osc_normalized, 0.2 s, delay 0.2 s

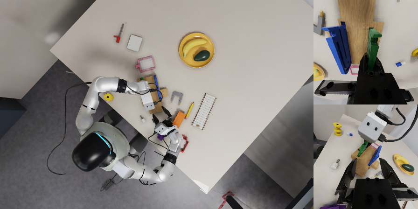R 279 -62 112, 19 94 -27, 91 -8 40, 61. L 305 64 63, -1 -2 -100, -85 53 0, 11. Camera 266 -65 1327, 3 3 -100, 71 -70 0

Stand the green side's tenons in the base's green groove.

[0.000, 0.000, 0.000, 0.000, 0.000, 0.000, -0.47, 0.000, -0.001, -0.033, 0.000, 0.000, 0.000, 1.00]
